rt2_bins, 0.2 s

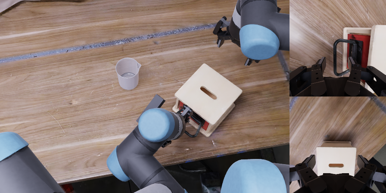R 511 -280 235, -1 0 -100, -79 -61 0, 85. L 380 -108 79, 26 -34 -90, 55 -72 43, 47. Camera 14 71 1117, 42 -8 -90, -19 -98 0

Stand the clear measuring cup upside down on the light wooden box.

0 128 128 128 128 128 128 0 128 128 128 128 128 128 115
